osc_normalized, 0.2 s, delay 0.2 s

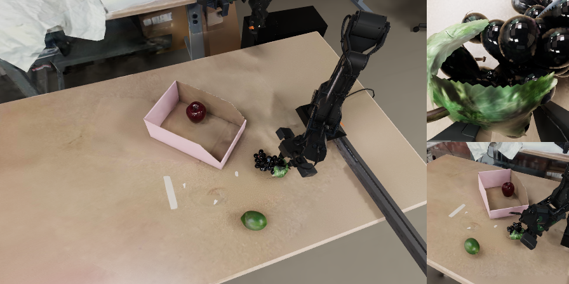R 176 113 30, 52 2 -86, 5 -100 1, 26. Camera 535 447 878, -16 -50 -85, -95 31 0

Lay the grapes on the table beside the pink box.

[-0.020, 0.016, 0.000, -0.026, 0.001, -0.044, 0.35]
